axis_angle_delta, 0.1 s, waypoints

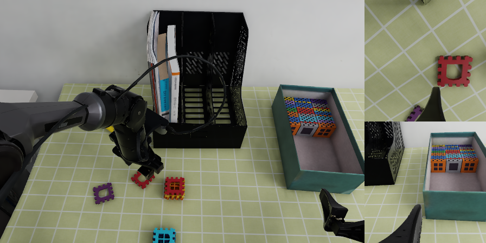R 169 -293 151, 93 3 -36, 1 -100 -5, 100. L 280 130 63, 3 -2 -100, -61 -80 0, 56. Camera -55 34 629, 65 -1 -76, 1 -100 1

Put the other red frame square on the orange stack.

right position: 0.0 0.0 0.0; rotation: -0.93 -0.35 -0.11 0.1
left position: 0.1 0.0 -2.7; rotation: -0.85 -0.31 0.44 0.5; gripper: 5.6
